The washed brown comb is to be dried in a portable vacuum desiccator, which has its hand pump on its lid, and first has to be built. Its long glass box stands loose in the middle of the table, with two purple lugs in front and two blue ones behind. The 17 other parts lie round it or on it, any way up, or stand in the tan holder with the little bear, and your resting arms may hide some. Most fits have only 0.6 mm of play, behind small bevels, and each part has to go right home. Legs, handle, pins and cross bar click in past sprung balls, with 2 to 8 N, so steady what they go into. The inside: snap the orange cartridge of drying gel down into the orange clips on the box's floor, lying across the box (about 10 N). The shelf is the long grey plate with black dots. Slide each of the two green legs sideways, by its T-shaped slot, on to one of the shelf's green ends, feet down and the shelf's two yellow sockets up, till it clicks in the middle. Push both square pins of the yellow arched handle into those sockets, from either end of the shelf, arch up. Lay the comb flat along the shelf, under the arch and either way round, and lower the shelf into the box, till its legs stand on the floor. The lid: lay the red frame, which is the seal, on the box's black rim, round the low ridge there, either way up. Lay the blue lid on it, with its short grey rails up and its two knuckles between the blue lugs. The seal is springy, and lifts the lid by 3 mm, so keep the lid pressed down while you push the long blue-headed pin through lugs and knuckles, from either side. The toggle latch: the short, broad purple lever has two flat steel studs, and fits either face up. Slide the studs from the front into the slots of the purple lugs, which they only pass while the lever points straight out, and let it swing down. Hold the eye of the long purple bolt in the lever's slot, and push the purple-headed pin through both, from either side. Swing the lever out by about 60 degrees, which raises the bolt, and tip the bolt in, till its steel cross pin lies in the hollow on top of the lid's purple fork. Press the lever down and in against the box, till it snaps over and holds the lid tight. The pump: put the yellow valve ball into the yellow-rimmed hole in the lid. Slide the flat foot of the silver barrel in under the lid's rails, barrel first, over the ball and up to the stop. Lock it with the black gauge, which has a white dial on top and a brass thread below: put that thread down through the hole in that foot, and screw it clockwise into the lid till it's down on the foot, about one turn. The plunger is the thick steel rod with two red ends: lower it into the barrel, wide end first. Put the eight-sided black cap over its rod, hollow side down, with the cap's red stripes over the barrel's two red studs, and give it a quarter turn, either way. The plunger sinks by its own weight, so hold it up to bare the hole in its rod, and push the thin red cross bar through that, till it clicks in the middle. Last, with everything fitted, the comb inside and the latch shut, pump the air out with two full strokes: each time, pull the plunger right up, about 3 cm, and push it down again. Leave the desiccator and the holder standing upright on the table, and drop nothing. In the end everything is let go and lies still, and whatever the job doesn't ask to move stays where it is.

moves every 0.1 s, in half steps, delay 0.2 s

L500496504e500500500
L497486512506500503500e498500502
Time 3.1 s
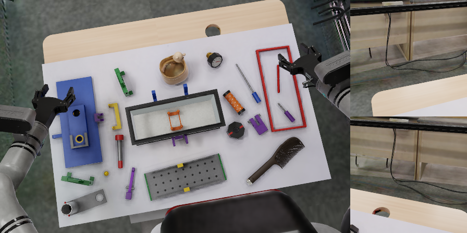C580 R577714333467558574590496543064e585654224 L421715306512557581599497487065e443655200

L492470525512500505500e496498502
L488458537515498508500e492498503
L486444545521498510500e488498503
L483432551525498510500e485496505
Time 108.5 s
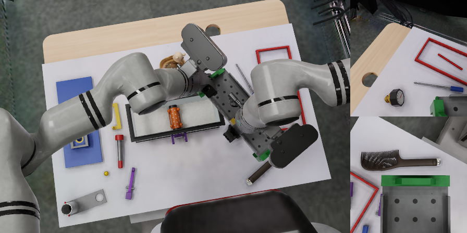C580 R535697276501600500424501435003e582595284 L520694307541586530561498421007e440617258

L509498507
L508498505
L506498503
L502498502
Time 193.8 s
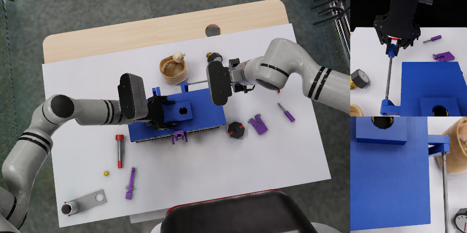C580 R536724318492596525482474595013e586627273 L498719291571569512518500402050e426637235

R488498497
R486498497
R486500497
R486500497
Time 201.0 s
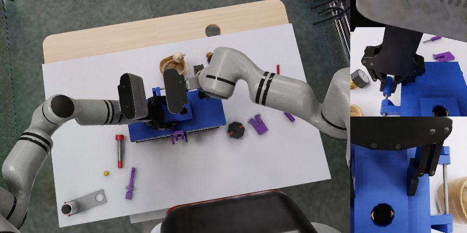C580 R513724314494597525482474595013e565628274 L498719291571570512518500402050e426637235

R486500497
R486498497e491490505
R486498497e491488507
R490498499
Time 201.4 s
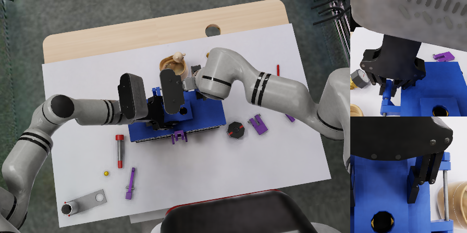C580 R512724314494597525482474595013e563628274 L498719291571570512518500402050e426637235

R494498499
R494498499
R494498499
R494498499
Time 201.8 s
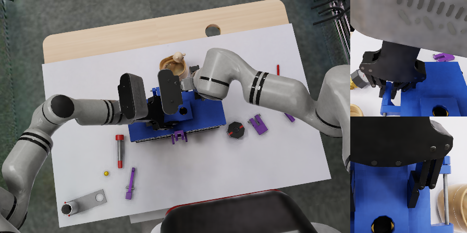C580 R511724313494597525482474595012e562627275 L498719291571570512518500402050e426637235

R494498499
R496498500
R496500500
R496500500
R496500500
R496500500
R496500500
R496498500
R496498498502500500514 L500500500500500500514
R496496498502500500508 L500500500500500500508
R498496498500498500505 L500500500500500500506
R506500501 L502496502
R509472495 L492486501
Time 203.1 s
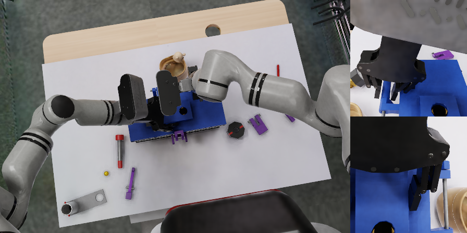C580 R509724313493596526482473595020e563627275 L497719290570570512517499402058e426637235

R509444487 L480476500
R553454469494526501523 L472472499
R599478453485552505523 L472470499
R628498446482560502515 L484480502
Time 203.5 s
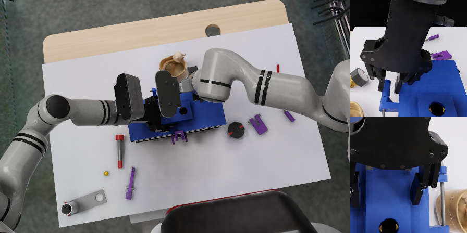C580 R510717310492597525486474596024e567625276 L495717289570570512517499401058e423636234

R626502442482562502500 L493492505
R625504438482562502500 L502494504
R627504438484564500500 L502494504
R627504438484564498500 L502494504
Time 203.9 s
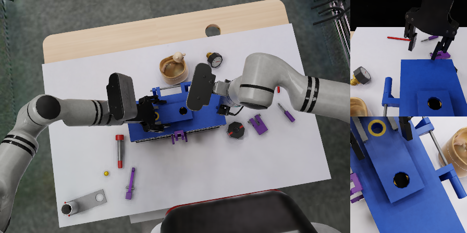C580 R531715298496599515529487595043e585627273 L492714289570570512517499402058e420635233

R625504436482564496500 L502494504
R623516436482562496500 L502494504
R619530435484560496500 L500496504
R579572455490538495500
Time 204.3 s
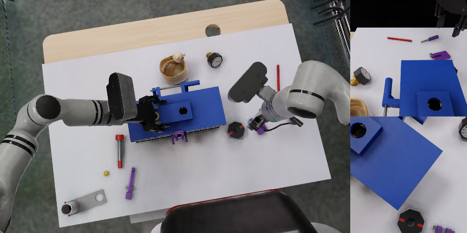C580 R555715286499600504569497572043e602629262 L492714289570570512517499402058e420635233

R538608478494516495500
R507570487496506500500
R503520490
hold
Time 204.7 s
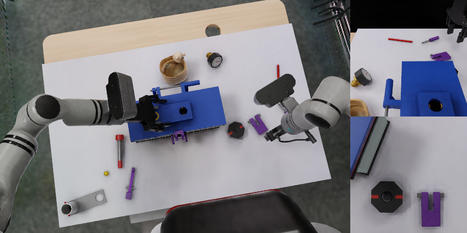C580 R568730279502600498584499554043e608633252 L492714289571570512518499402058e420635233

R504502496
R504502496
R504500496
R504500496
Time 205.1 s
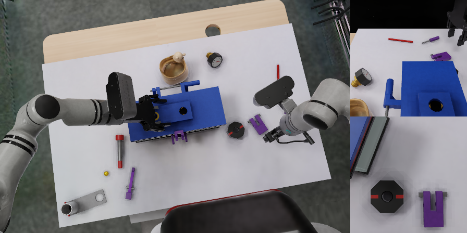C580 R568731279501600498584500554043e608634252 L492714290571570512518499402058e420635233

R504500496
R504500496
R504500498
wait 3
R484516519502500502500
R471528533
R462526535504498504500
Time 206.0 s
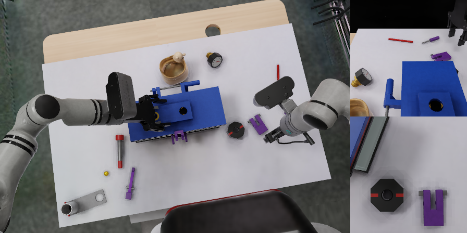C580 R568732279502600498584500554043e607634252 L492714290571570512518499402058e420635233

R470526523
R483528512
R487524507502500500500
R489520507
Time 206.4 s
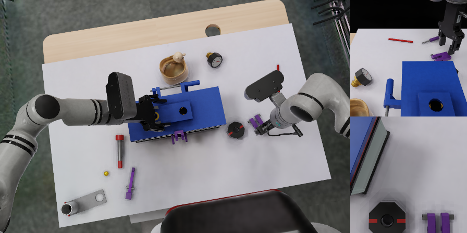C580 R563738284500600499584500554043e602637254 L492714290571570512518499402058e420635233

R491512505
R494510501
R496512500
R498512500
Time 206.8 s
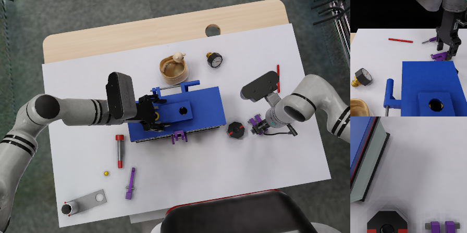C580 R562741286500600500584500554043e599639255 L492714290571570512518499402058e420635233

R498512500
R498512500
R496510500
R498506500500498500494
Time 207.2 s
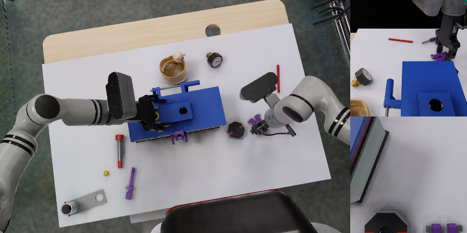C580 R562744286500600500584500554043e598639254 L492714290571570512518499402058e420635233

R498502500500498500494
R498500500500500500460
R496502500500500500462
R496502500500500500472
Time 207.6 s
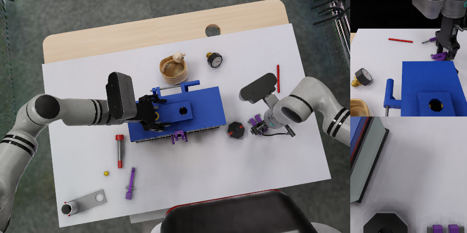C580 R562745286500600500584500554034e597640254 L492714290571570512518499402058e420635233

R498500500500500502472
R498500500502500502472
hold
hold
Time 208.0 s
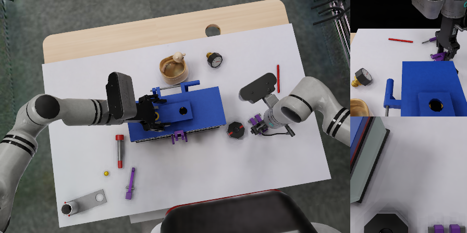C580 R561745286500600500584500554030e597640254 L492714290571570512518499402058e420635233

hold
hold
R500470500 L496474461503490492500
R500438500 L491450425506480484500
R502402502 L477478389506472482500
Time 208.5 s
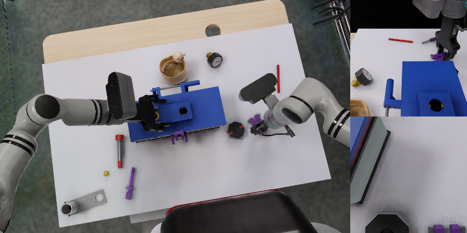C580 R561744285499600501584500554030e599639254 L493712289572568514519500402058e419635229

R506380503 L474500377506468480500
R496374502 L478520369504466480500
R486376497500502498490 L482526378502464478500
R442414478500510498490 L492566415500472482500
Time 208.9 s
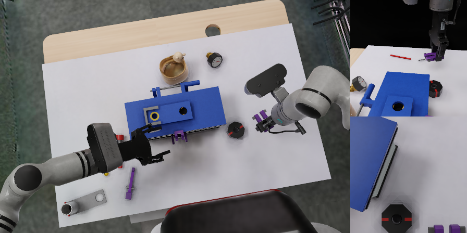C580 R560723285499600500585501553030e604633257 L490707267576557531536503407058e413637199

R407452463502516498490 L499602450497482488500e598552467
R376480450500514502490 L510610485499492492500
R374494450500514502490 L516612500499496492500
R372498447500516502490 L517558510501498494500
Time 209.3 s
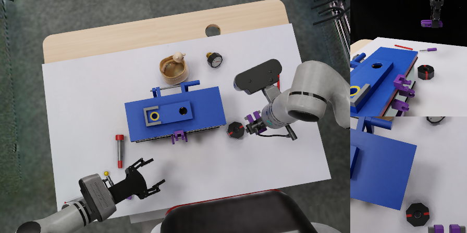C580 R548708279501600501590499543030e596631264 L486724251575550544550502413058e427644179

R373498445500516502490 L519504510
R373500445500516502490 L508494505
R373504443500516502490
R396542454500512502490
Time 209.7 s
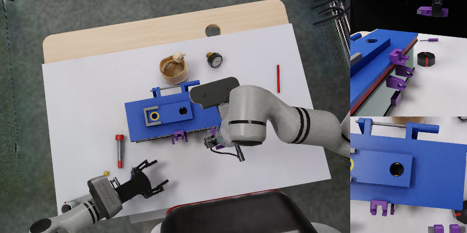C580 R523708270501600501596499528030e574638266 L488735251575548544551500414058e434650188

R417578460500508502490e435502482
R460604478e469502489
R482616494
R498570500
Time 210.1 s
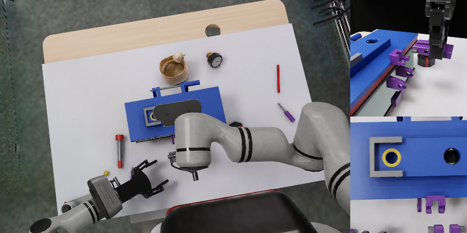C580 R504720262500600501598500519030e557640262 L488735252575548544551500414058e434650188

R495518493
R494500495
hold
hold
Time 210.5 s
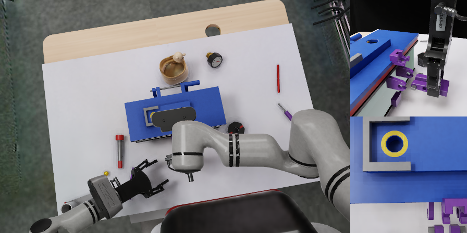C580 R503731261500600501598500519030e555641260 L488735252575548545551500414058e434650188

R498500502496500500490
R498500504494500497490
R497498508
R495498508e492476525
R495500506e493472529
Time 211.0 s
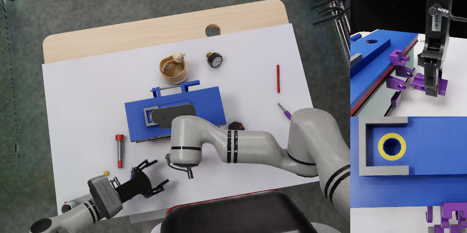C580 R504732262501600499598499518030e554641261 L488735252575548545551500414058e434650188

R499498514
R499498510
R497498508
R497498510e492480517
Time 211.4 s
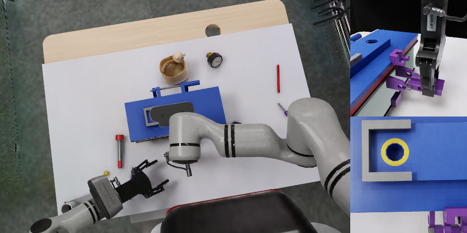C580 R503732263501600499598499519030e553637264 L488735252576548545551500414058e434650188

R497498514e492476521
R496498516
R496500516
R500500500
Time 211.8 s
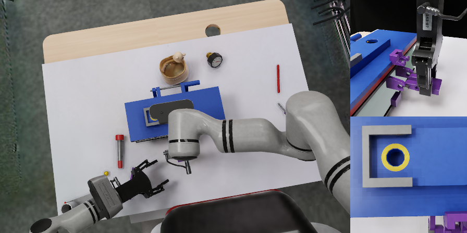C580 R503731264501600498598499519030e552634266 L488735252576548545551500414058e434650188

R500500500
hold
hold
hold
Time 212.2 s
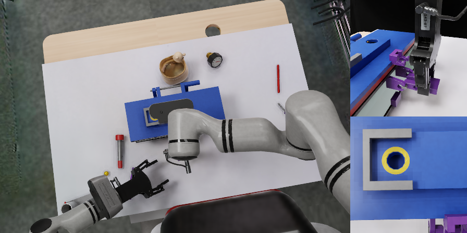C580 R503731265501600499598499519030e552634267 L488735252576548545551500414058e434650188

R500500504496500500490
R497498508
R500500500
R500500500
hold
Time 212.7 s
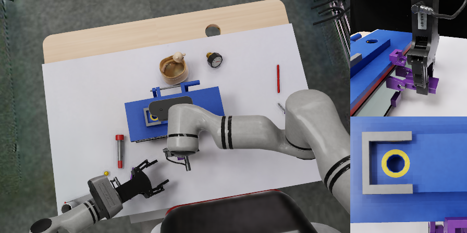C580 R502731265501600497598499519030e552634267 L488735252576548545551500414058e434650188

hold
hold
R500500502
R500500504
R499500506
